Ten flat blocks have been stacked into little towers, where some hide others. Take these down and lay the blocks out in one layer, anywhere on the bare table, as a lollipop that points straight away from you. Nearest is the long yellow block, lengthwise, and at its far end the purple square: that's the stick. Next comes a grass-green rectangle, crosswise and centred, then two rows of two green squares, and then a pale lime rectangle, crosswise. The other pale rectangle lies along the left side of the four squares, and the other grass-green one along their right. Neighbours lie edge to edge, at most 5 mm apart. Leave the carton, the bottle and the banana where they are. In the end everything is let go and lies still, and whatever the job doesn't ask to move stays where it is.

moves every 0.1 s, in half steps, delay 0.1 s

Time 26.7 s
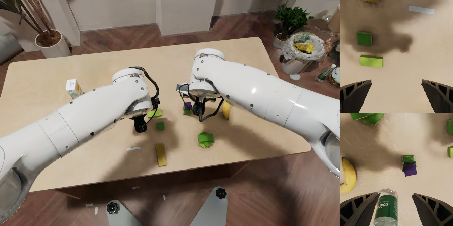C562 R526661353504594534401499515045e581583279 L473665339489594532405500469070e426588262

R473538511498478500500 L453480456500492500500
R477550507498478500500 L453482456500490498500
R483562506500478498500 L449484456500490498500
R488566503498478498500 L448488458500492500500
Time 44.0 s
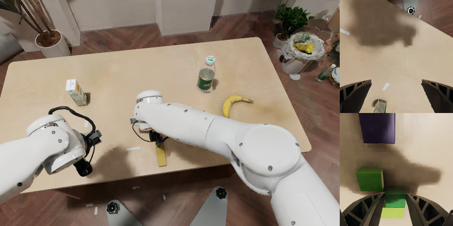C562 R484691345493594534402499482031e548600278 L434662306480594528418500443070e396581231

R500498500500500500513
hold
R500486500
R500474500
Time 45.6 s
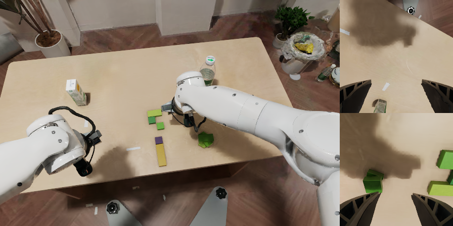C562 R511681353491594533403499476044e571592280 L434662306480594528418500443070e396581231

R529502509
R521502508
R517502508
R517502506500498498500
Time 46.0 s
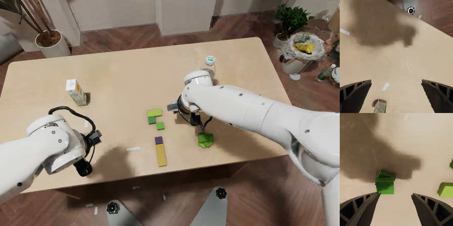C562 R516682354490594533403499475044e573592280 L434662306480594528418500443070e396581231

R517502506
R517502506
R513500506
R508500503
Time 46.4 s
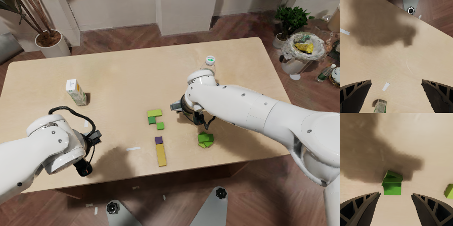C562 R518683355491594533403500474044e574592280 L434662306480594528418500443070e396581231

R504498502
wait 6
R502508500
R502516500500498500500
R500520498
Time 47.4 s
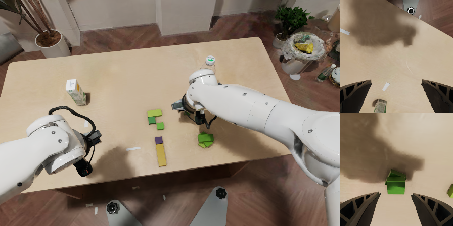C562 R519683356491594534404500474044e575592280 L434662306480594528418500443070e396581231

R498520496
R498518496
R498518496
R496514496
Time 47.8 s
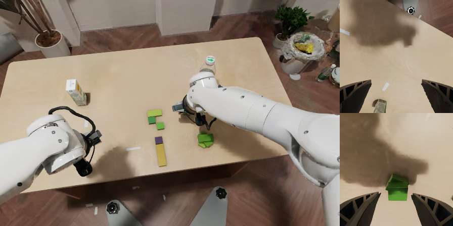C562 R520686356491594533404500473044e574593280 L434662306480594528418500443070e396581231

R496510498
R496506498
R496504498
R496504498
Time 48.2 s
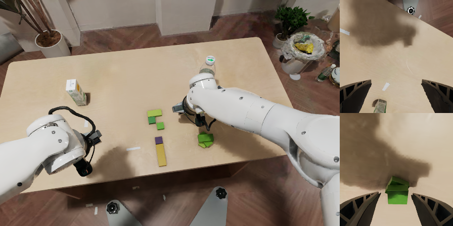C562 R520687356491594533404500473044e573594280 L434662306480594528418500443070e396581231

R496504498
hold
hold
hold
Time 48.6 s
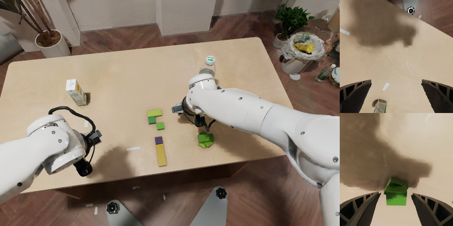C562 R519688356491594533404500473044e573594280 L434662306480594528418500443070e396581231

hold
R500500500500498500474
R500500500500498500474
R502500500500500500485
R502498500500500500492
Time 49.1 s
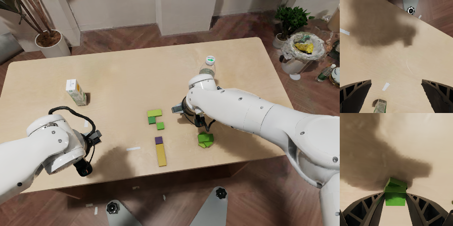C562 R519688356490594533404500473026e573594279 L434662306480594528418500443070e396581231

R502498500500500500492
R502500500500500500492
R500490500
R500482500
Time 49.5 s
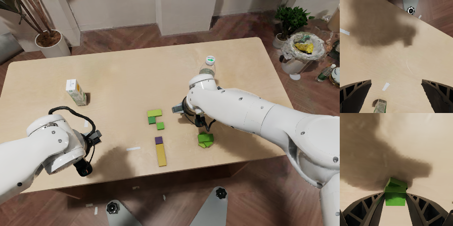C562 R520687355491594533404500473026e573594280 L434662306480594528418500443070e396581231

R473472489500502500490
R448468476500506502490
R437472473
R439482473502502502490
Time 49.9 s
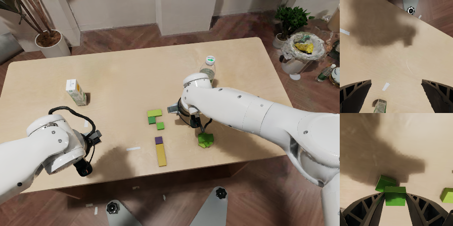C562 R514683352492594533403500475026e573592280 L434662306480594528418500443070e396581231

R435490468
R431494466500502502490
R432502464
R433504466500502502490
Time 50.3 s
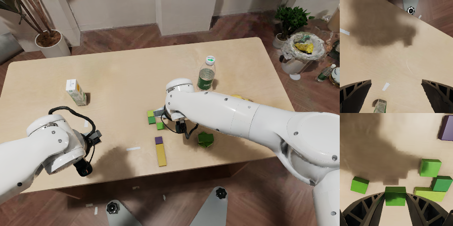C562 R503681347493594534402500478026e568593281 L434662306480594528418500443070e396581231

R439506467498502502490
R460504477
R470508484500502500490
R473512487
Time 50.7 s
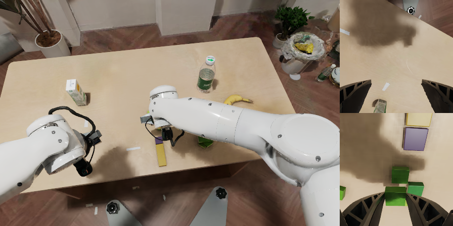C562 R494682342494594534402500480026e561595281 L434662306480594528418500443070e396581231

R470514482500502502490
R477512487e485520494
R481510490
R483510490498502500490
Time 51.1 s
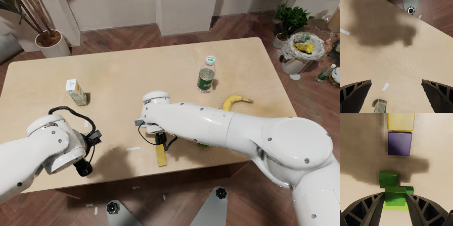C562 R489684340493594534402500481026e558597280 L434662306480594528418500443070e396581231

R485508492
R485506492
R485506492
R489506495
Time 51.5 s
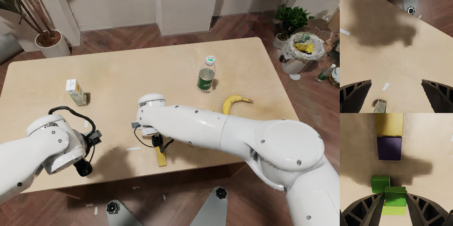C562 R487686338494594534402500481026e556598280 L434662306480594528418500443070e396581231

R494502495
hold
hold
hold
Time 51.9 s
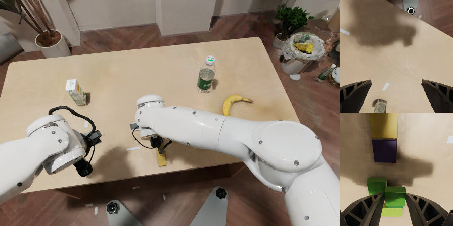C562 R486686338494594533402500481026e555599280 L434662306480594528418500443070e396581231

hold
R498506500500502502490
R498512500
R498516500
R498512500
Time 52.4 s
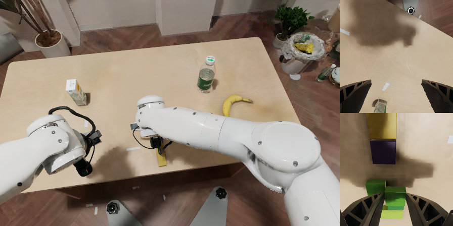C562 R486687338493594533402499482026e555599279 L434662306480594528418500443070e396581231

R500506498
hold
hold
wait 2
R500500500500502498519
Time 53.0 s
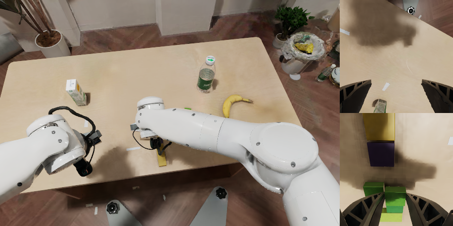C562 R486688338493594533402499482026e555600279 L434662306480594528418500443070e396581231

R500500500500502498519
R498500500500500500513
hold
R500488500
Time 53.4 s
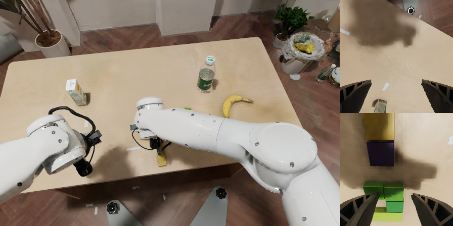C562 R486688338494594534401500483044e555600279 L434662306480594528418500443070e396581231

R500476500
R522466515502508500500
R549464530502516502500
R551470530500516502500
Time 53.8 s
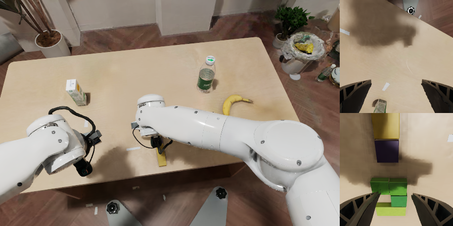C562 R490684339496594534401500488044e558598280 L434662306480594528418500443070e396581231

R555478532500516500500
R558486535502516500500
R558490535502514500500
R559494533500512500500
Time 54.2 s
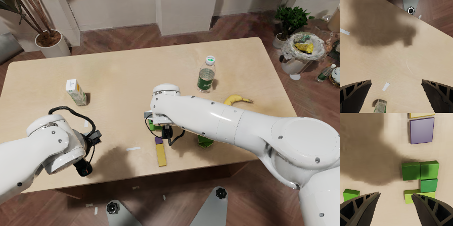C562 R500682344499594534400500497044e563597280 L434662306480594528418500443070e396581231

R559498533500514500500
R557498533500514500500
R534498520500508500500
R524504515502508500500
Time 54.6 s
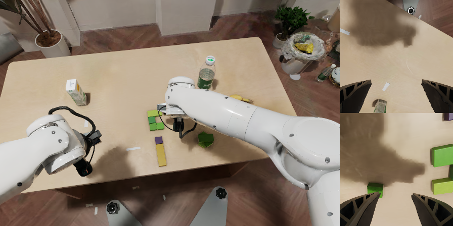C562 R512682350502594534400500506044e568596280 L434662306480594528418500443070e396581231

R522508515502508502500
R527510513500508500500
R523508513500508500500
R515506510
